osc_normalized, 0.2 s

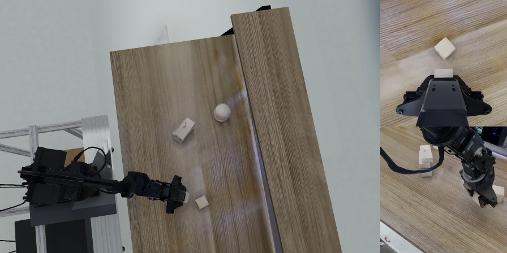R 266 -82 46, 35 -17 -92, -37 -93 3, 29. Camera 293 -71 1045, 3 18 -98, 99 -15 0

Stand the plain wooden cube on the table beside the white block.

[0.031, -0.072, 0.041, 0.005, -0.010, 0.251, 0.26]
